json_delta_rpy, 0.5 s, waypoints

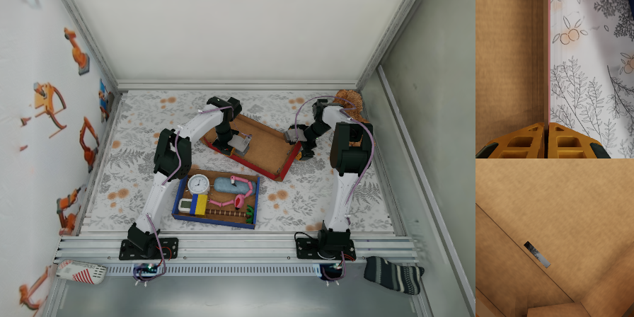R 410 -240 25, -4 50 -87, 96 26 11, 92. L 372 29 38, -19 -18 -97, -86 50 8, 2. Camera -179 -1 946, 50 0 -87, 0 -100 0

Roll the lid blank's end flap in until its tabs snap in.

{"right": {"position": {"x": -9.9, "y": 18.3, "z": 8.7}, "rotation": {"roll": -0.5, "pitch": 5.4, "yaw": -7.9}}, "left": {"position": {"x": 14.1, "y": -21.7, "z": 6.9}, "rotation": {"roll": -5.8, "pitch": -6.3, "yaw": -0.8}, "grip": 0.00}}
